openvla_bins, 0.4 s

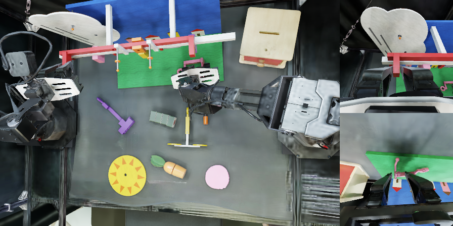R 104 -160 846, 25 -46 85, -94 10 33, 37. L -272 -125 640, 11 -74 66, 97 -5 -23, 12. Camera 875, -23 -5 -97

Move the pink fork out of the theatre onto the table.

128 127 130 128 128 128 152 128 128 128 128 128 128 0
